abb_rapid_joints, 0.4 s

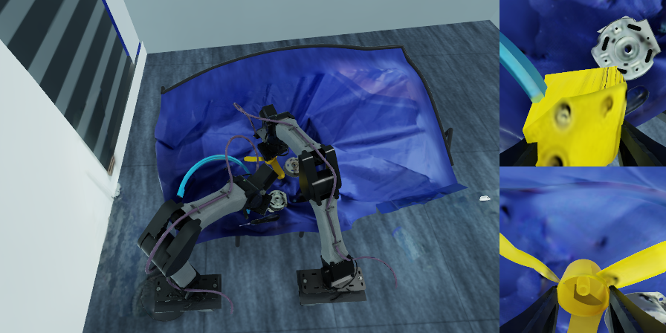R joints 18 136 115 -61 -2 -11, 466 -71 56, 12 7 -99, 49 -87 0, 40. L joints -45 93 59 -37 -5 -15, 256 -5 92, 29 -16 -95, -48 -88 0, 47. Camera -129 33 992, 51 -2 -86, -5 -100 -1
T_ROB_R: MoveAbsJ [18.1,136.1,114.6,-60.7,-1.5,-10.7], vmax, fine, tool0;
T_ROB_R: g_MoveTo 40.4;
T_ROB_L: MoveAbsJ [-45.5,93.1,58.9,-37.3,-5.3,-15.5], vmax, fine, tool0;
T_ROB_L: g_MoveTo 47.4;

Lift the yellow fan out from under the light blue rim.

T_ROB_R: MoveAbsJ [17.4,133.0,123.0,-71.4,-3.0,-10.0], vmax, fine, tool0;
T_ROB_R: g_MoveTo 35.7;
T_ROB_L: MoveAbsJ [-46.4,95.4,61.2,-37.4,-5.2,-14.9], vmax, fine, tool0;
T_ROB_L: g_MoveTo 41.9;
